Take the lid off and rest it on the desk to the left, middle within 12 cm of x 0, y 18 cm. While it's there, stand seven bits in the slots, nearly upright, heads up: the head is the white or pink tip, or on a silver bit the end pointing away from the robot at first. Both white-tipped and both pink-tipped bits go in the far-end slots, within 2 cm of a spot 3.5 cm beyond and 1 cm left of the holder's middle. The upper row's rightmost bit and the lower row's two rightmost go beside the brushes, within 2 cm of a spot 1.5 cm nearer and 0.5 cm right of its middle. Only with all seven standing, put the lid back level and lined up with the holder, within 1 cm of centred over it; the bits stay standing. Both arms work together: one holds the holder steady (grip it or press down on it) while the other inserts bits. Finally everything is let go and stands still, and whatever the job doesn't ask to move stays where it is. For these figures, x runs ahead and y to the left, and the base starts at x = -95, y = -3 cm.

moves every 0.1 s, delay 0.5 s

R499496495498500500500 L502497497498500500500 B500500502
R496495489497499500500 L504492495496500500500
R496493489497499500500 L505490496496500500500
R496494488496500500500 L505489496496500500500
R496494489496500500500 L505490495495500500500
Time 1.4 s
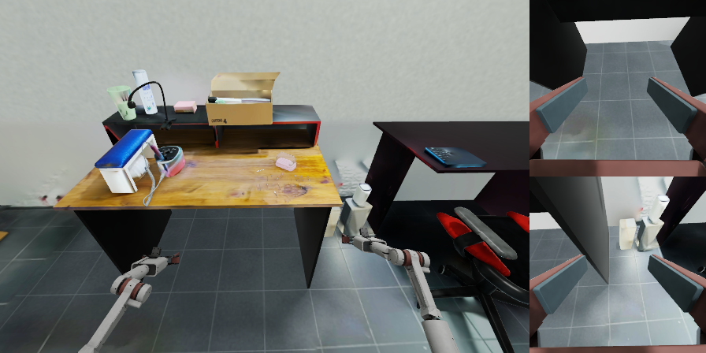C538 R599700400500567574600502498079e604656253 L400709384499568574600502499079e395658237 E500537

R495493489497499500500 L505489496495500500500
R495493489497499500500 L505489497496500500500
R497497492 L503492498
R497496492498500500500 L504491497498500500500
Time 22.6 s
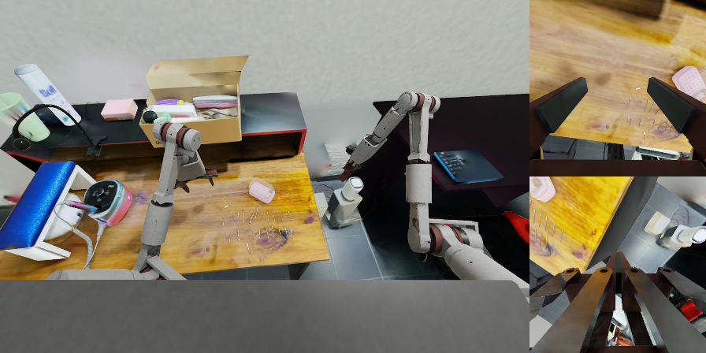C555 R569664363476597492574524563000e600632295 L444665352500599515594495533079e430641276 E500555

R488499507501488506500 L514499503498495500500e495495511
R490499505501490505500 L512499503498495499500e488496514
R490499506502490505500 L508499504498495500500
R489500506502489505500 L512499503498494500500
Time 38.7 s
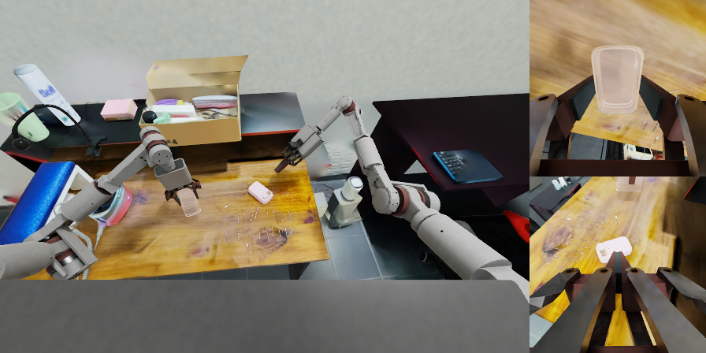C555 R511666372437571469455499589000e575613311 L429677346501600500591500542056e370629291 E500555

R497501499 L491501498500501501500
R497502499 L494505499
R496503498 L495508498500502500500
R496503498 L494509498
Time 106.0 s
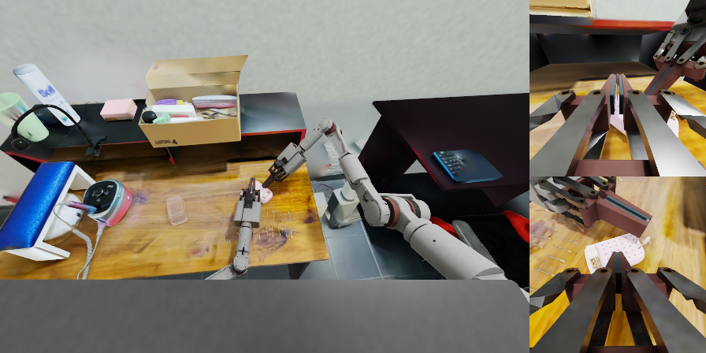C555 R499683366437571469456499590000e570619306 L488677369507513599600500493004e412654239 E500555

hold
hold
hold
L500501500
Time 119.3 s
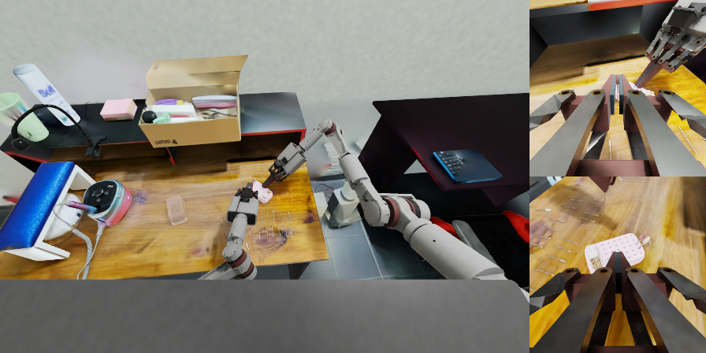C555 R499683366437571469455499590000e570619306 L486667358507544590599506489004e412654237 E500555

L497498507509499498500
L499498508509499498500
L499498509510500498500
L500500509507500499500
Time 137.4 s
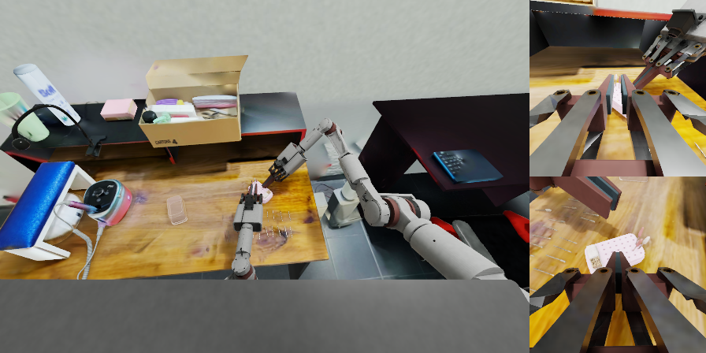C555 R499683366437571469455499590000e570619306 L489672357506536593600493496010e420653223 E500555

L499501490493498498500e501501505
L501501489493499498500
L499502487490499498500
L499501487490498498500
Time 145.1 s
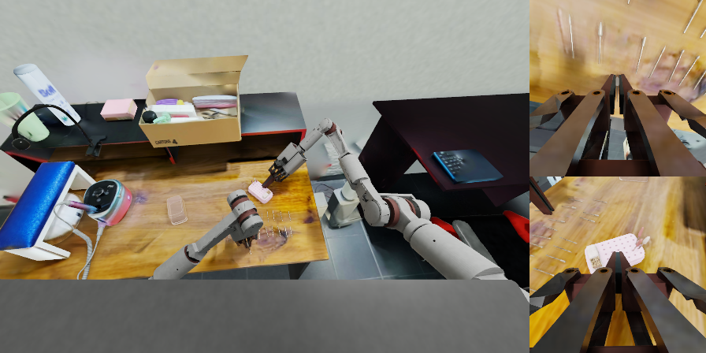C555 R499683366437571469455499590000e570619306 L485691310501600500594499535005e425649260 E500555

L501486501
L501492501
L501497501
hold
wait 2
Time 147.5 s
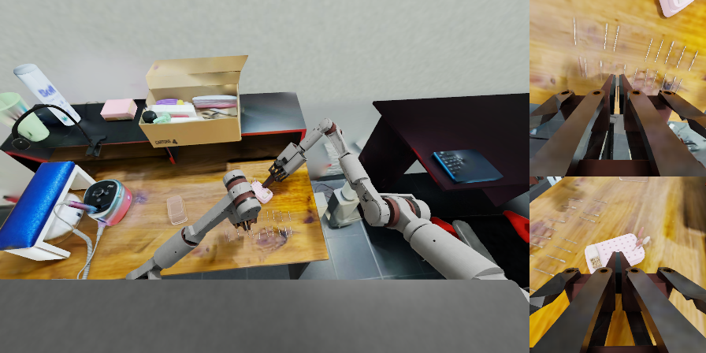C555 R499683366437571469455499590000e570619306 L484675321501599510596496526005e425645272 E500555

L500499508504502500500
L500497513507503500500
L499497511506502500500e500503494
L499498511506502500500e502504490
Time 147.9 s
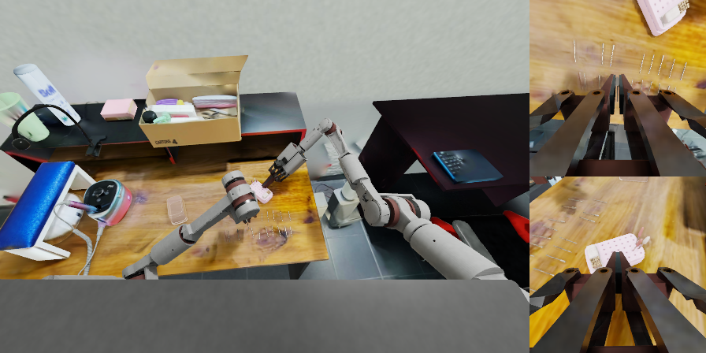C555 R499683366437571469455499590000e570619306 L484674327502598519597494522005e422644274 E500555

L501498511508502500500
L500498508506501501500
L499499508505502501500
L500498513509502500500e498505488
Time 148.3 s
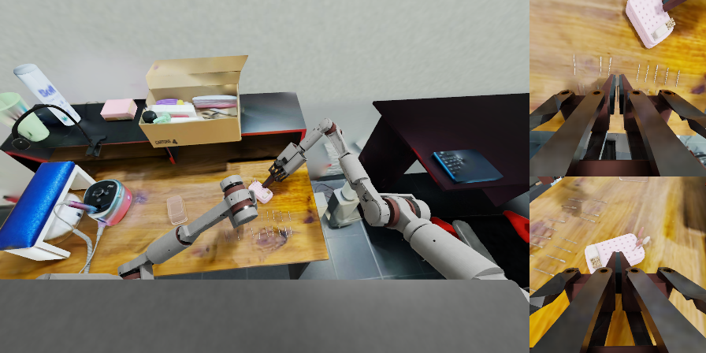C555 R499683366437571469455499590000e570619306 L484673332502596528598493518005e419645275 E500555

L499498513510502500500e499508482
L500499509509502500500
L499498510509502501500
L499498511509503501500e498506482
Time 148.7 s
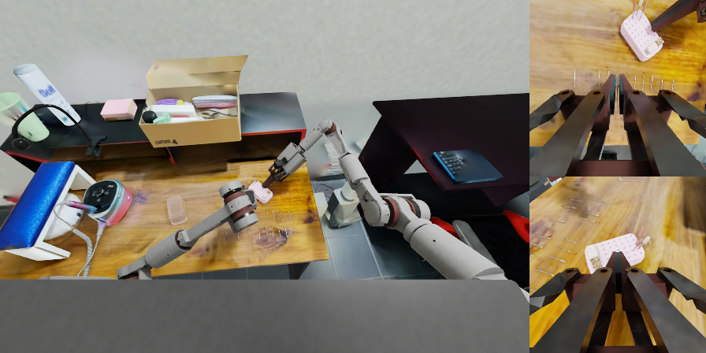C555 R499683366437571469455499590000e570619306 L484672336503594535598491515005e418646273 E500555

L500498511509502501500e502508474
L500500508509501500500
L500499509510502501500
L498499509510502502500e499506476
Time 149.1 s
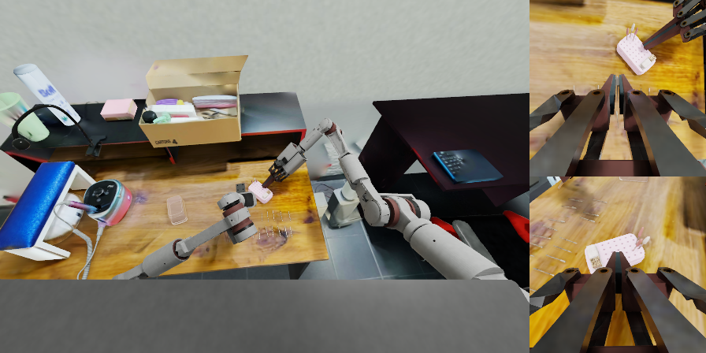C555 R499683366437571469455499590000e570619306 L484670342504586550599489510005e416648268 E500555

L499499509509502501500e504508468
L500501507508501500500
L500500507509501501500
L499499508510501501500e498504475
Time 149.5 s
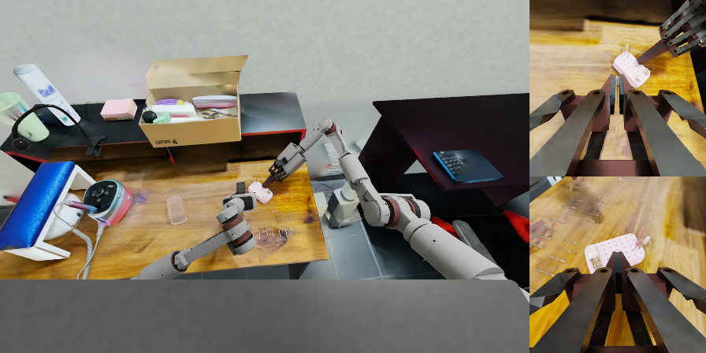C555 R499683366437571469455499590000e570619306 L484669347505578563599489505005e414650261 E500555

L499499509510501501500e502505469
L499502506509501501500
L499499507509501501500
L499499507509501501500e501502475
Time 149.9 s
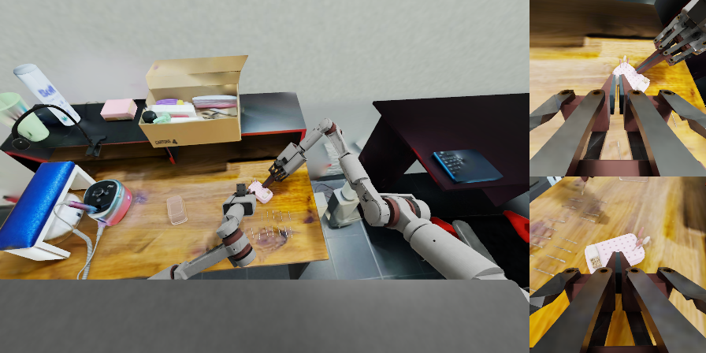C555 R499683366437571469455499590000e570619306 L484668351506569572599490502005e412652254 E500555

L500499507510501502500e506502469
L499503505509500501500
L500501506509501501500
L499499507509501502500e501500482
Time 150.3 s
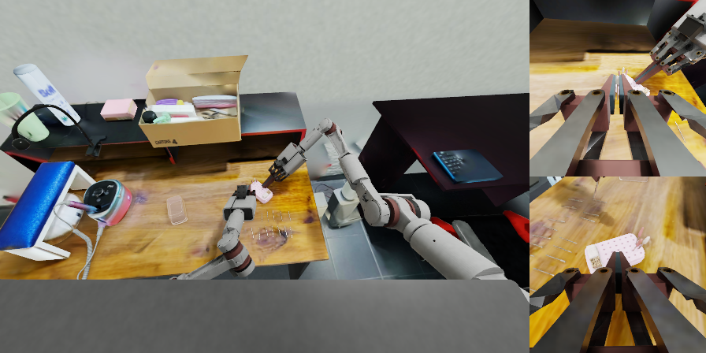C555 R499683366437571469455499590000e570619306 L484667355506556583600491498005e410654244 E500555

L499499508510501502500e506500478
L499503505509500501500
L499501506509500501500
L500499508510501502500
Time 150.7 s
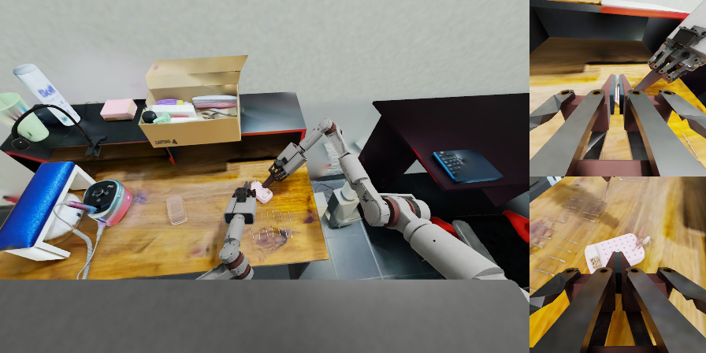C555 R499683366437571469455499590000e570619306 L484667358507543590600493496005e409654237 E500555

L500500507510501502500e501500494
L500500507510500502500e504500493
L499503508507499501500
L502504508504500501500
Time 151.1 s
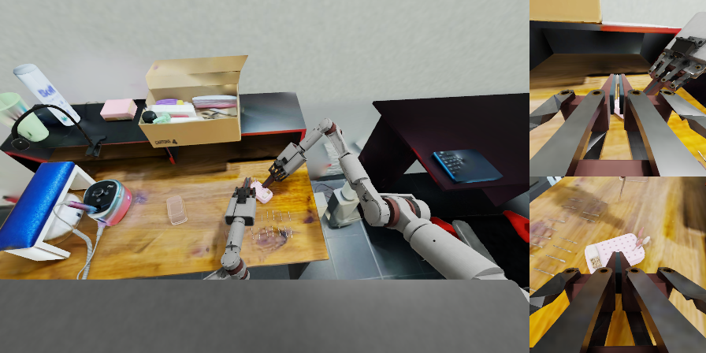C555 R499683366437571469455499590000e570619306 L484666361507529595600495494005e409654234 E500555

L502502508504500501500
L502502506e505500500
L502503503e507500495
L502505500
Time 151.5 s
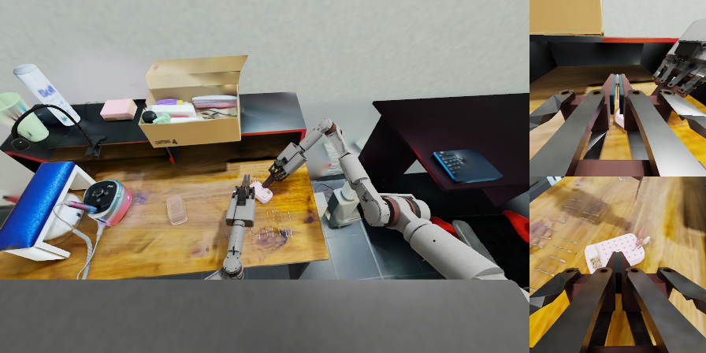C555 R499683366437571469455499590000e570619306 L485667364507515599600498493005e408654234 E500555

L503506500
L503505501
L502503501
L502504500
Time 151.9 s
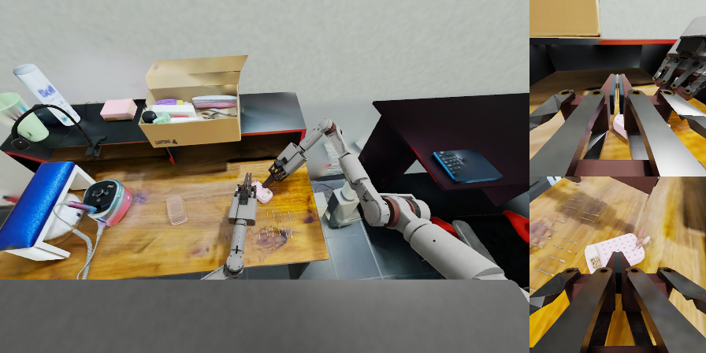C555 R499683366437571469455499590000e570619306 L485667368507511599600500493005e408654236 E500555

L502504500
L502503500
L502503500
L502504500
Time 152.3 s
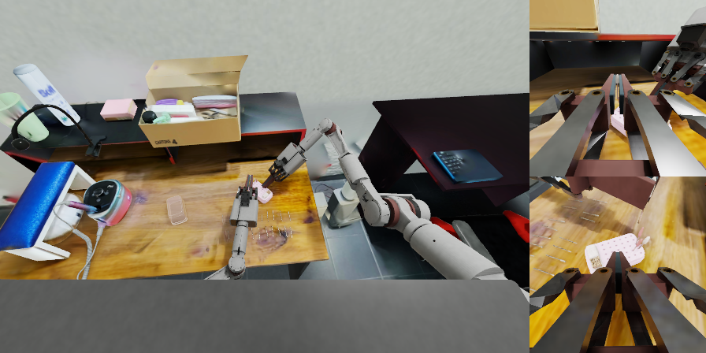C555 R499683366437571469455499590000e570619306 L486670367507512599600500493005e410654236 E500555

L502504501e504500497
L502503501e504500497
L501503500
L502504500
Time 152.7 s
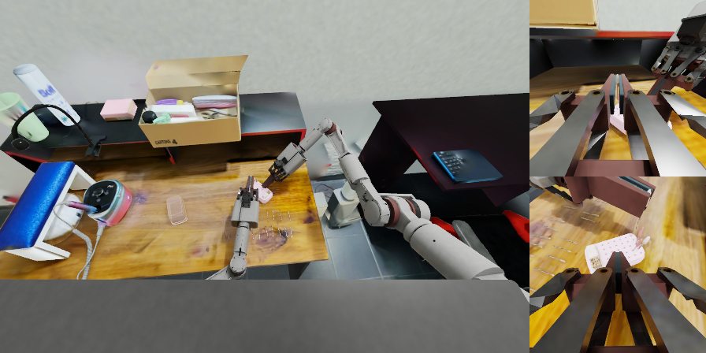C555 R499683366437571469455499590000e570619306 L487672367507512599600500493005e410654236 E500555

L502503500
hold
hold
hold
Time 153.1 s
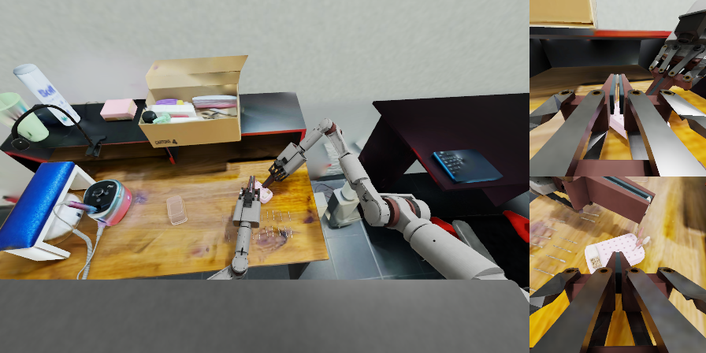C555 R499683366437571469455499590000e570619306 L488672368507512599600500493005e412654237 E500555

hold
L501502500
L502503500
L502504499
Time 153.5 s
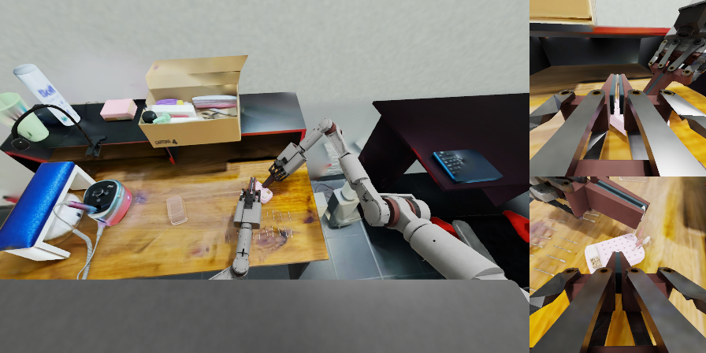C555 R499683366437571469455499590000e570619306 L489674367507512599600500493005e412654237 E500555

L502503499
L501503500
L501504500
L500503500
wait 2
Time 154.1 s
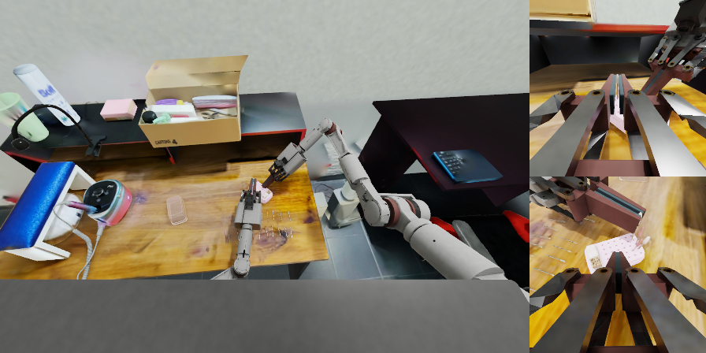C555 R499683366437571469455499590000e570619306 L489675367507512599600500493005e413654237 E500555

hold
hold
L501500501
L502500502
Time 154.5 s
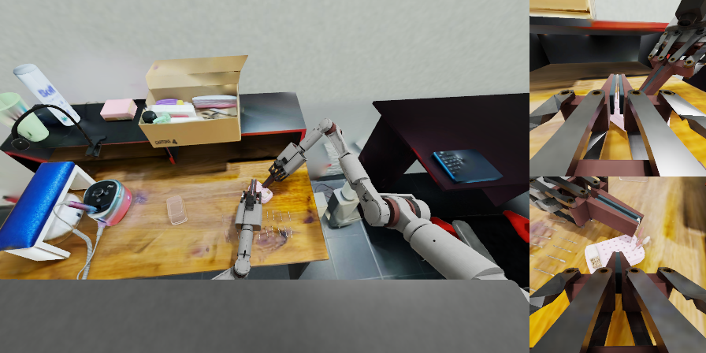C555 R499683366437571469455499590000e570619306 L489676367507512599600500493005e413654237 E500555

L502500501
hold
hold
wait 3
L501500500
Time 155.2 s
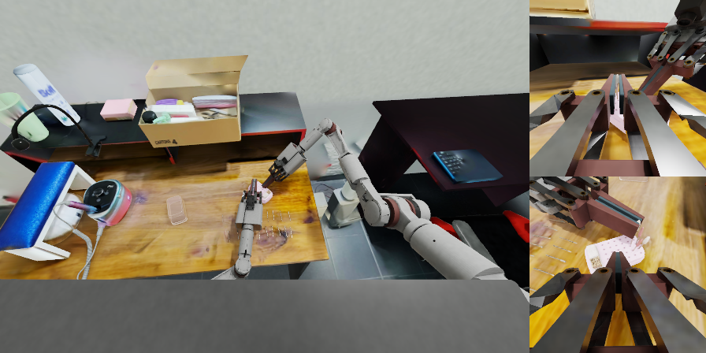C555 R499683366437571469455499590000e570619306 L490677367507512599600500493005e413654238 E500555

L502500500
L501500500
L500501500
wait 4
L500501500
L500502500
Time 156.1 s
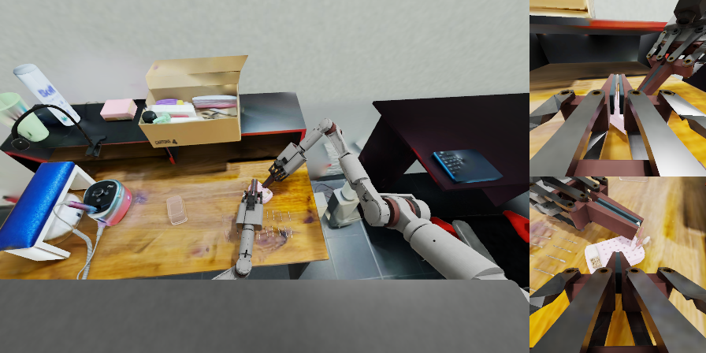C555 R499683366437571469455499590000e570619306 L490677367507512599600500493005e414654238 E500555

L500503500
L500504500
L500502500
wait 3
L500502500
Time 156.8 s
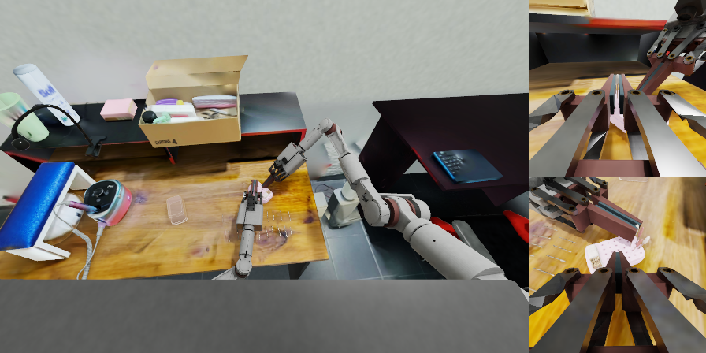C555 R499683366437571469455499590000e570619306 L490678367507512599600500493005e414654238 E500555

L500504500
L499504500
L500502500
hold
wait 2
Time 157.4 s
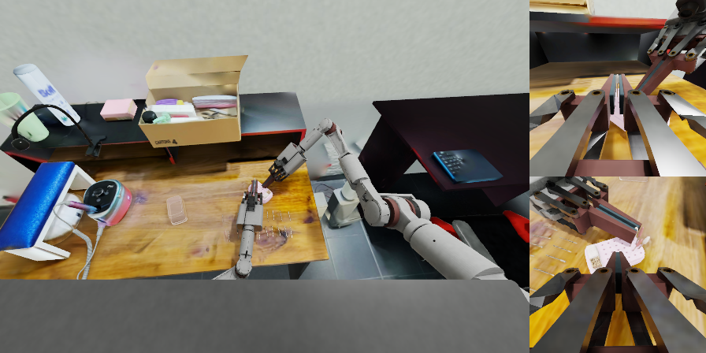C555 R499683366437571469455499590000e570619306 L490679367507512599600500493005e414654238 E500555

hold
L500496496499500500514
L499492492498500500506
L500489491
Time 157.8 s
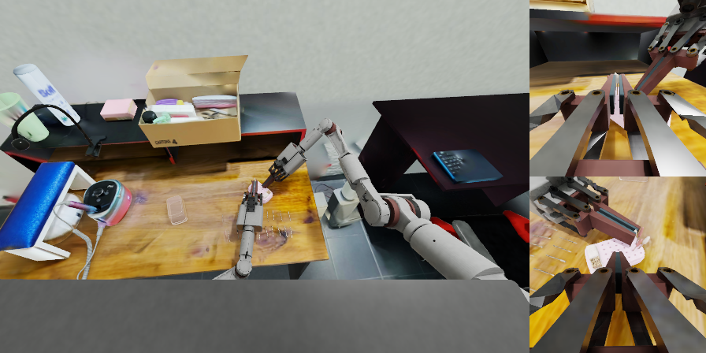C555 R499683366437571469455499590000e570619306 L490680367507512599600500493005e414654238 E500555

L500490490498500499500
L500490490
L500492491498500499500
L504495491492500499500
L508496491487500499500
